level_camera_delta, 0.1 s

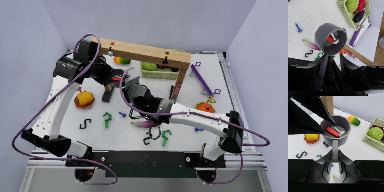R -77 651 429, -51 24 83, 86 1 52, 14. L -125 614 461, 26 78 57, 55 -60 57, 30. Camera 944, 1 86 51, 100 -1 0

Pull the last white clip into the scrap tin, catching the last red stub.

R493496521497496489486 L501485506513513501499
